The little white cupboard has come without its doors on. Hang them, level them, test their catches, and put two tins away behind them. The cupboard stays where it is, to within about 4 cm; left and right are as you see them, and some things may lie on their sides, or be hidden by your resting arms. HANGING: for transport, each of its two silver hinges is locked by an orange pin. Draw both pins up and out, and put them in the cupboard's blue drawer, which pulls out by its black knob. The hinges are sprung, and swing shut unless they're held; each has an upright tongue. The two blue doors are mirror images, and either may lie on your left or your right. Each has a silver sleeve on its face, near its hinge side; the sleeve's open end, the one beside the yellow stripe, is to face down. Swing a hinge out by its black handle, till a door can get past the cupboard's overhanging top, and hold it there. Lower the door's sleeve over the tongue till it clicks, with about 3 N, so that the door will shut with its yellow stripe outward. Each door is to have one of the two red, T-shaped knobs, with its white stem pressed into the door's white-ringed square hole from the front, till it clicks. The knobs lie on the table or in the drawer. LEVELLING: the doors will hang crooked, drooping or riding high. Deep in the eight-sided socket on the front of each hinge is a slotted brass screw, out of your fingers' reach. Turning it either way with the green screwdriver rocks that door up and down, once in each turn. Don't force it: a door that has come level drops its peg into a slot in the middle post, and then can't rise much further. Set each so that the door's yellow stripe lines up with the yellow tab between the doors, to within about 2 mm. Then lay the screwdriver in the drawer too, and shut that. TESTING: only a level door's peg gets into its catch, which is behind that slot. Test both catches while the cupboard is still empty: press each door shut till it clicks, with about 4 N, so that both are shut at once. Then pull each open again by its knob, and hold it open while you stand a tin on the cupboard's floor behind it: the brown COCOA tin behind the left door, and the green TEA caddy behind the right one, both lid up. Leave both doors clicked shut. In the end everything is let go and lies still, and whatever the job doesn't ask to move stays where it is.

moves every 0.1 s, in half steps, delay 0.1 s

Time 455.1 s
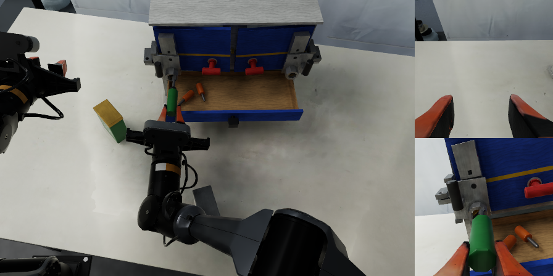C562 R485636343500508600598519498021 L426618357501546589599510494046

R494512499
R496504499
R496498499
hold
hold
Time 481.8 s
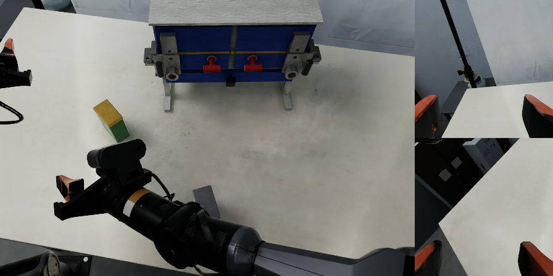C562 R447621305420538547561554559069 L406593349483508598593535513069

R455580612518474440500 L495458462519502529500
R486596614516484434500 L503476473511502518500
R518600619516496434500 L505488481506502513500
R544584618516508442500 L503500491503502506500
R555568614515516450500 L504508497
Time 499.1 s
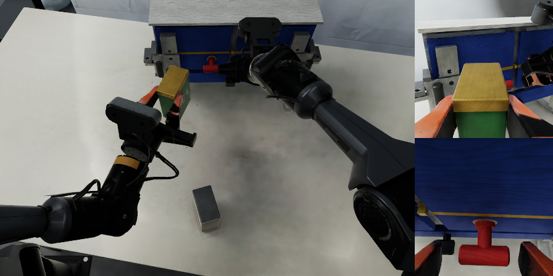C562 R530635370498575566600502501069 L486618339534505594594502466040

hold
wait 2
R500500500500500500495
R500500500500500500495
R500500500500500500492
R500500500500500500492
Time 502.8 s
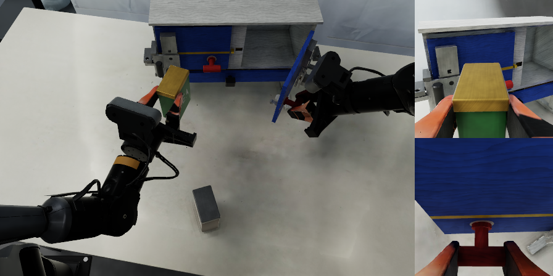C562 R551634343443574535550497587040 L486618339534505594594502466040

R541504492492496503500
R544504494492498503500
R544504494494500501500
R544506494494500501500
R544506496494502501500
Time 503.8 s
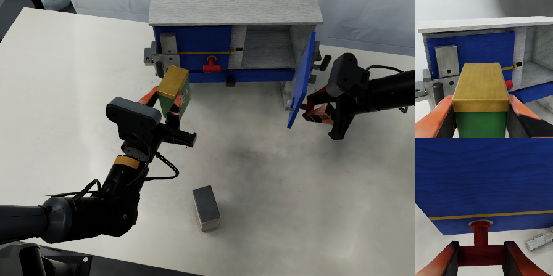C562 R556634342437573527537498593040 L486618339534505594594502466040

R530506499492512501500
R530506499492512501500
R530504499494512499500
R524504500494510499500
R518504501494510499500
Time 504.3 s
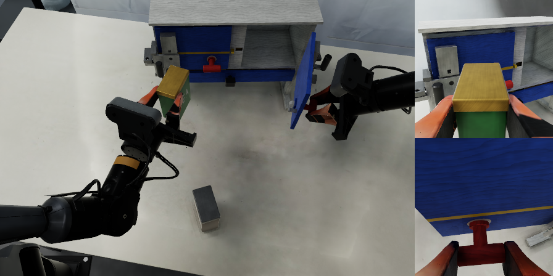C562 R558634342437573527539500592041 L486618339534505594594502466040

R513504502496508501500
R509504503498506500506
R507502503
R502502502
R496502503
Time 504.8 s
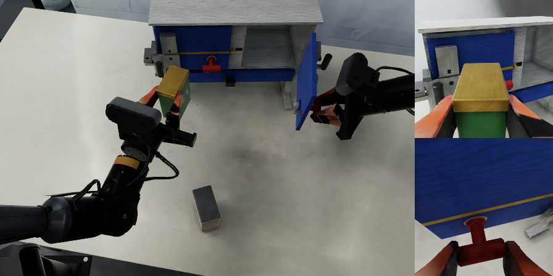C562 R561635341439574527543502590041 L486618339534505594594502466040

R494500501
R492500501
R492500501504496499500
R492500501
R494502501
R494500501
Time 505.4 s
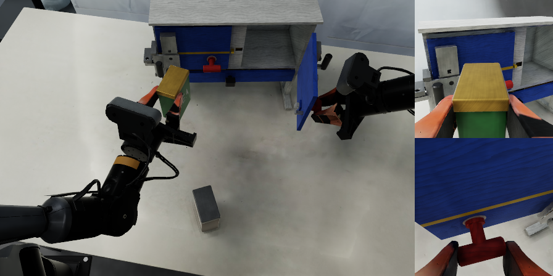C562 R561635342439574528543502590041 L486618339534505594594502466040

R494500501
R494500501 L526502508500504500490
R494500501 L550502515500510500490
R496500501 L584504523502514500490
L603506530502518500490
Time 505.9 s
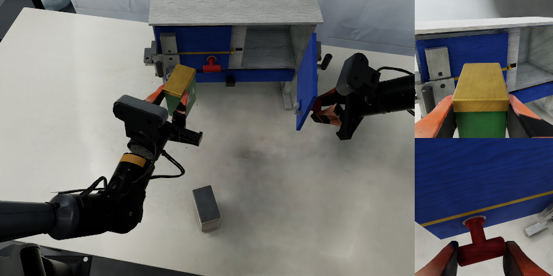C562 R561635342439574528543502590041 L493618341538505593593502462040

L608506537502516500490
L605506542502512500490
L596506546
L589504551500498500490
L583504556500492500490
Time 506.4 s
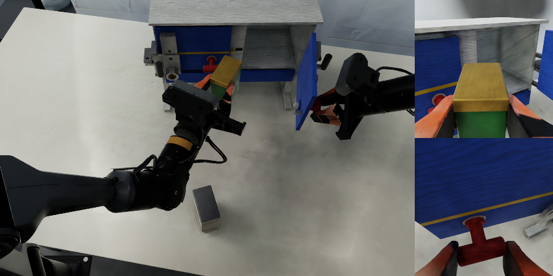C562 R561635342439574528543501590041 L515620350545504589589502455040

L577504557500488502490
L568506559498486500490
L563508558498486500490
L551506556498488500490
L537506556498490500490
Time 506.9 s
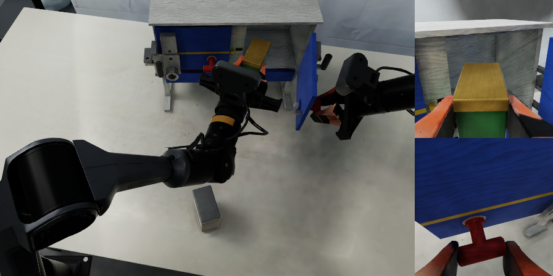C562 R561635342439574528543501590041 L530621362537503593593503463040

L527504558496490501490
L520502564496490501490
L516502566498488500490
L516502564498488500490
L517502562498490500490
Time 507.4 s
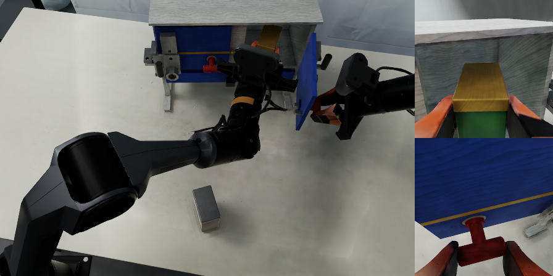C562 R561635342439574528543501590041 L536621375531503595595503469040

L519502562498490500490
L516506552498492500490
L511512541498494500490
L506514523
L502512512
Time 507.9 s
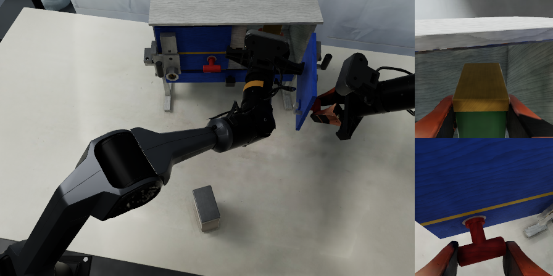C562 R561635342439574528543501590041 L539623384526503597596503474040

L501506504498500500514
L500500502498500498511
L500500502498500498507
L500504502
L498506502
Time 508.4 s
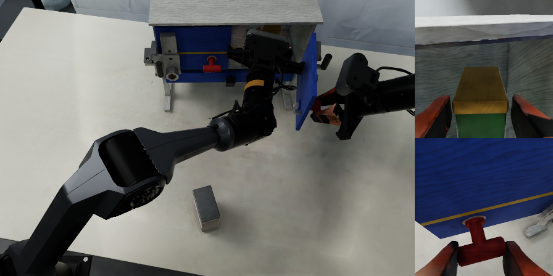C562 R561635342439574528543501590041 L540623384526502597597503474050

L498506502
L496506491
L494504477
L489502459
L484500446498502500500
L481500426498508500500
L476498413500516500500
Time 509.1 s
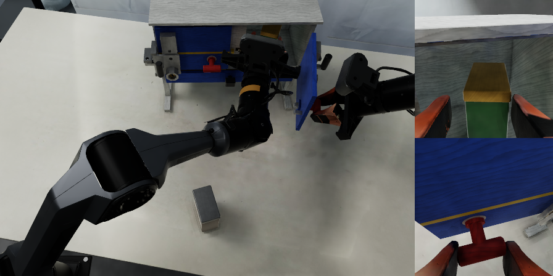C562 R561635342439574528543501590041 L535623378526505597597503474050

L471496406502520500500
L466494404502522500500
L446494406502522500500
L426496408502522500500
L409496411502518500500
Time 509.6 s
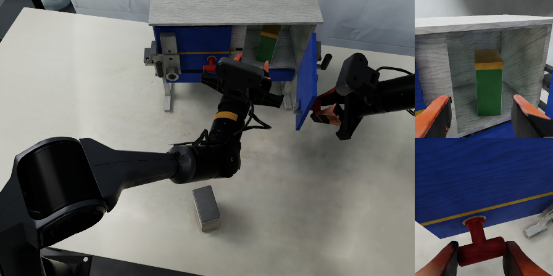C562 R561635342439574528543501590041 L524621359538505592592503462050

L399496415502516500500
L391494426502508500500
L385494436500500500500
L387494447500492500500
L391496457500488500500
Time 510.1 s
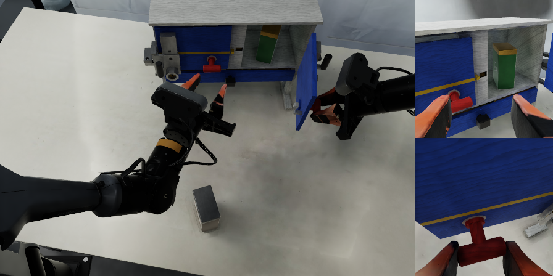C562 R561635342439574528543501590041 L501618344542504591591503458050

L409500470500486500500
L426504475498488500500
L452506482498492502500
L467508486498494502500
L482510491
